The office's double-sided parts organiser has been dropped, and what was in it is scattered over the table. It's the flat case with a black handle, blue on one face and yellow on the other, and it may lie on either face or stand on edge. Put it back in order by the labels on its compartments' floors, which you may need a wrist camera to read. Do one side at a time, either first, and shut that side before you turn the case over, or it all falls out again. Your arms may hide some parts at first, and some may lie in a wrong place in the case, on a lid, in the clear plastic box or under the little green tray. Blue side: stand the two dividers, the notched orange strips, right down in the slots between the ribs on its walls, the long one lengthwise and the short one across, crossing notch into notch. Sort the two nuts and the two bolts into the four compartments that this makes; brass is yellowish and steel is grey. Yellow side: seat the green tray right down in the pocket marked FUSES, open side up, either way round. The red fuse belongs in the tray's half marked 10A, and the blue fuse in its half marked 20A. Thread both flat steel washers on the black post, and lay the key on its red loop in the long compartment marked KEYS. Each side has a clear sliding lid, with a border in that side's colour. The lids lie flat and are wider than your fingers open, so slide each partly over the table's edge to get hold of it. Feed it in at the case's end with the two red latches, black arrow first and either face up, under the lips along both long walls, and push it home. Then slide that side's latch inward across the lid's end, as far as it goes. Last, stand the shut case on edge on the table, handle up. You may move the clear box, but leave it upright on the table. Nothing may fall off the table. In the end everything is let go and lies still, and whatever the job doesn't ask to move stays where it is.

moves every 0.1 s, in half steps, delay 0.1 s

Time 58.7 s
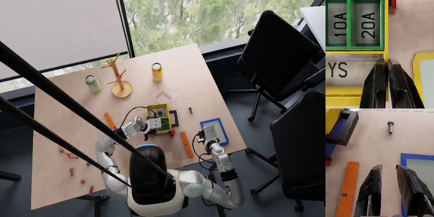C562 R543740338474553581595501530018e563716259 L485751340549587505511499401004e432707309

L471476489500536498498
L469484488502548496498
L475496493504548497498
L480504498506542497498
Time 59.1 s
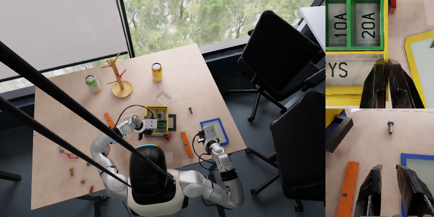C562 R543740338474553581595501530018e563716259 L479749337548587493493496400004e429704308

L490510501504526497498
L496514502504514497498
L500510500
L502506498
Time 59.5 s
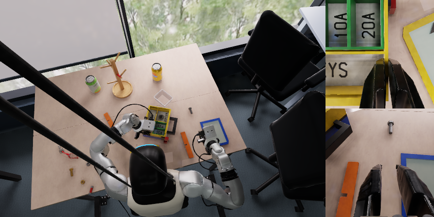C562 R543740338474553581595501530018e563716259 L477750338548587489479499402004e428705307

L502502496
L502502496
L502502496
L502502496
L502502496
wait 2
L500502498498500500528
L500502498498500500528
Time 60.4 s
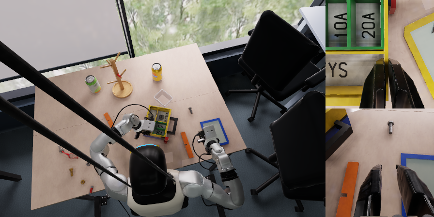C562 R543740338474553581595501530018e563716259 L477751338548587489478499402007e428705307

L500500502500498500520
L497496506
L497496506
L498498504
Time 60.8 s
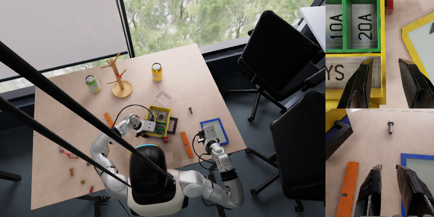C562 R543740338474553581595501530018e563716259 L477751337548587488478498402030e428705307

L498498504
L500498502
L500498502
L494472503
L490446503
L486428502
L488430499498498498500
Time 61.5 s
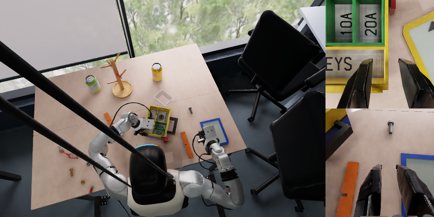C562 R543740338474553581595501530018e563716259 L476745339548587490479500402030e427702307

L468436498497480496500
L448440500497462494500
L407460503499446494500
L385480504499440492500
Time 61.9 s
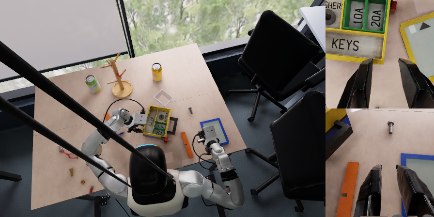C562 R543740338474553581595501530018e563716259 L467734339550586497494500400030e422697303

L366496508501438492500
L366500508501438490500
L378528510503440492500
L388554513503442492500
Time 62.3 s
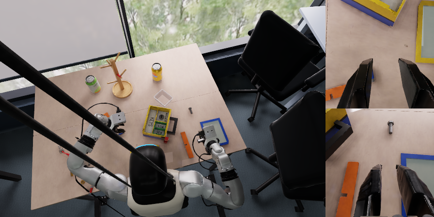C562 R543740338474553581595501530018e563716259 L443734340550585517533500406030e412696290

L430596510503458492500
L461620509503468494500
L487584507502484496500
L495536505504494498500
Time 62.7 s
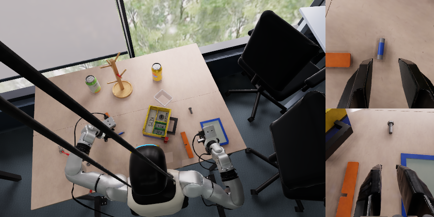C562 R543740338474553581595501530018e563716259 L432750341547583529555498417030e409701284

L496506503
L498506498
L497506496
L498506496
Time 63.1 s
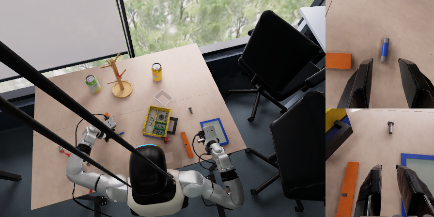C562 R543740338474553581595501530018e563716259 L431752342547583532556500417030e409703285

L498506496
L498504498
hold
hold
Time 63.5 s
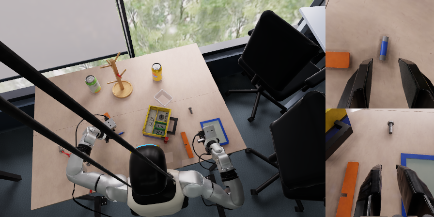C562 R543740338474553581595501530018e563716259 L431753341547583531557499418030e409703285

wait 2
L513520510500492500500
L528542519500486498500
L528550517498486498500
L519544512498490500500
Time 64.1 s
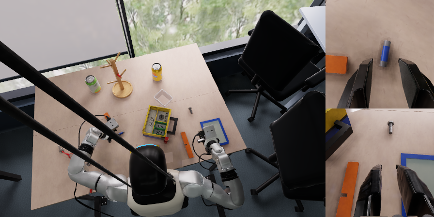C562 R543740338474553581595501530018e563716259 L434757343546582533560499420030e410705286

L503534508
L502532504
L500520502
L502508502
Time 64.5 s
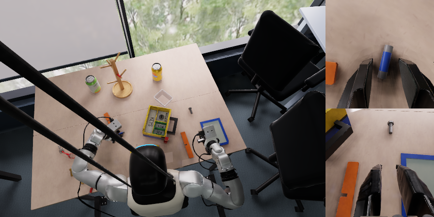C562 R543740338474553581595501530018e563716259 L436763344545582535563498423030e411709288

L500508496
L500508496
L500508496
L500508496
L501508494
L501508494
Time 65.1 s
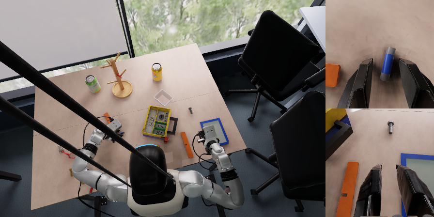C562 R543740338474553581595501530018e563716259 L436763345545582536563499422030e411709288

L500506496
L500506496
L500506496
L500506496
L500506496
L500506496
L500506496
L500504496498500500470
L500502496498500500470
L501502494498500500483
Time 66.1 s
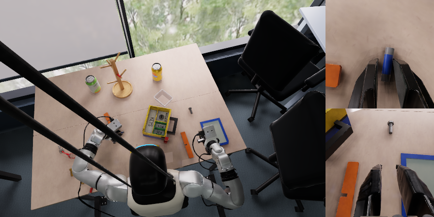C562 R543740338474553581595501530018e563716259 L436763345545582536563500422013e411709288

L501502494498502500492
L501502494498502500492
L501502494498500500493
L501502494
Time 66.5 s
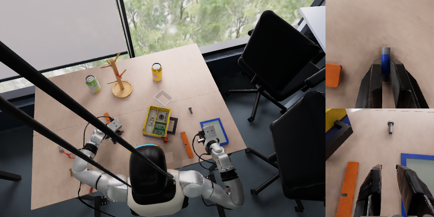C562 R543740338474553581595501530018e563716259 L436763345544582537563500422009e411709288

L500502496
hold
hold
L500474498
L500448498
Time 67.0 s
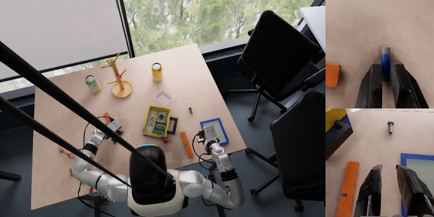C562 R543740338474553581595501530018e563716259 L436763345544582536563500422009e411709288

L504422500500506498493
L512402514508512497493
L531380514508520497493
L543364509506528497493
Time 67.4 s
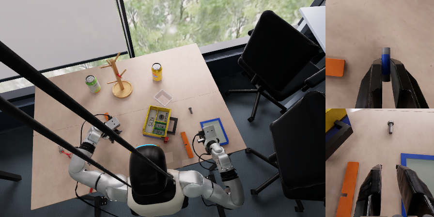C562 R543740338474553581595501530018e563716259 L436753343545584531560497420009e411704288

L586396506506542499493
L617440500506552501493
L644476495506558501493
L645482497508558499493
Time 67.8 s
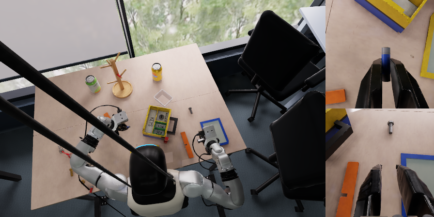C562 R543740338474553581595501530018e563716259 L452739343553583518538496408009e414699294

L645484499508558499493
L645482501508558499493
L629508503508560499493
L612534505508562497493
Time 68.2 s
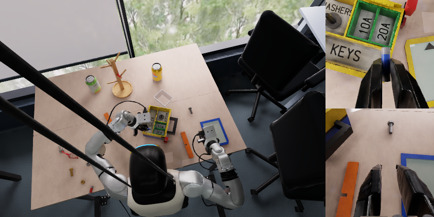C562 R543740338474553581595501530018e563716259 L479739340557582497502494400009e426701306

L563526512510542497493
L524504515512520497493
L500488514510504499493
L505484509508502497493
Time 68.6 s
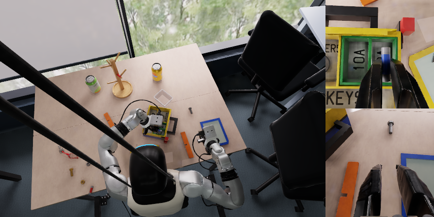C562 R543740338474553581595501530018e563716259 L489745340555582485481495402009e437704312

L507484509506504497493
L507482509506504497493
L507484509506502497493
L505488505
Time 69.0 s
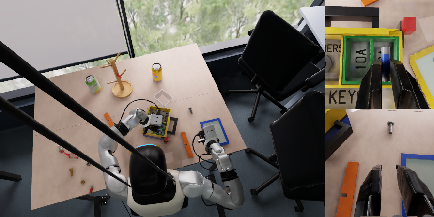C562 R543740338474553581595501530018e563716259 L489744341555582486480497402009e437704312

L504494502
L502496502
hold
hold
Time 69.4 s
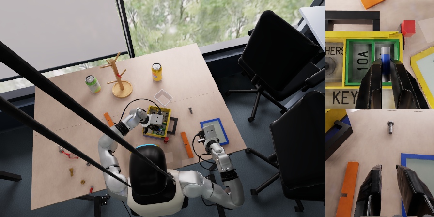C562 R543740338474553581595501530018e563716259 L489743341556582486479498402009e437703312

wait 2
L500516498
L500532496
L501538494
L501538494
L502524496
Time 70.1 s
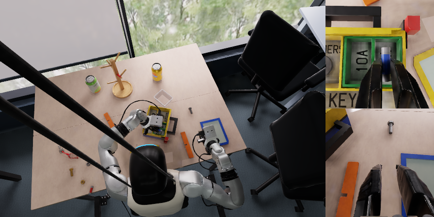C562 R543740338474553581595501530018e563716259 L490747341557582487480499402009e437705311

L500514498
L500508498
L500508496
L500508496
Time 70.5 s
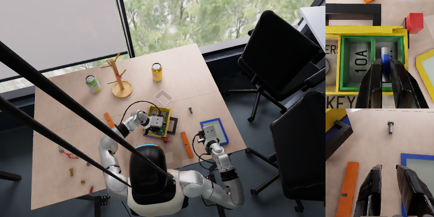C562 R543740338474553581595501530018e563716259 L490748341556582488480499402009e437706311

L500508496
L500506498
hold
hold
hold
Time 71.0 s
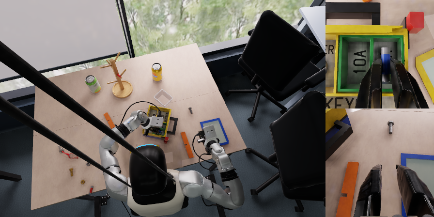C562 R543740338474553581595501530018e563716259 L490749341556582487480499402009e437707311

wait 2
L500500498500500500514
L498500498500500500505
L500500500
hold
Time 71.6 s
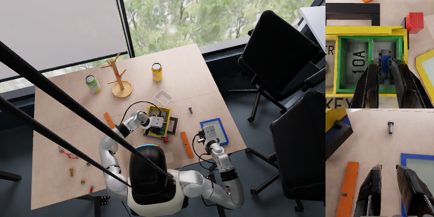C562 R543740338474553581595501530018e563716259 L490749341556582487479499402014e437707311

hold
hold
hold
L498472500
L498444500
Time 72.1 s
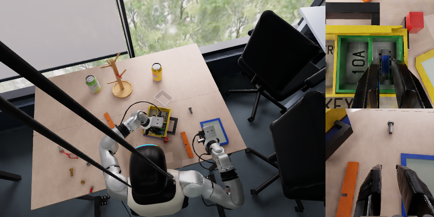C562 R543740338474553581595501530018e563716259 L490749341556582487480499402014e437706311

L503432488498492498500
L509436475497486496500
L492454445489458493500
L479464423485432490500
